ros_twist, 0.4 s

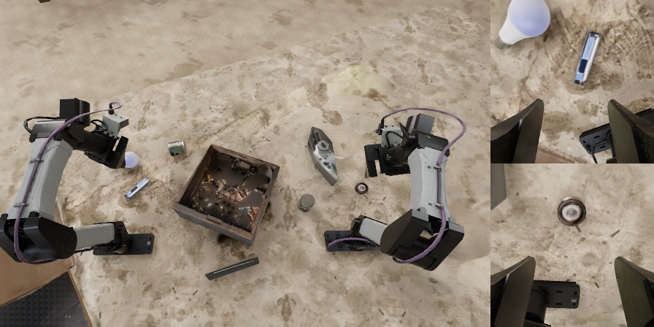R 195 -473 147, 32 2 -95, 7 -100 1, 76. L 238 400 193, 34 -16 -93, -46 -89 -2, 62. Camera -157 -30 919, 46 0 -89, -1 -100 -1

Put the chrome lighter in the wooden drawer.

right_twist: {linear: {x: 0.001, y: -0.001, z: -0.001}, angular: {x: 0.01, y: 0.00, z: -0.01}}
right_gripper: {position: 0.076}
left_twist: {linear: {x: -0.018, y: -0.015, z: -0.056}, angular: {x: 0.03, y: 0.09, z: -0.22}}
left_gripper: {position: 0.061}
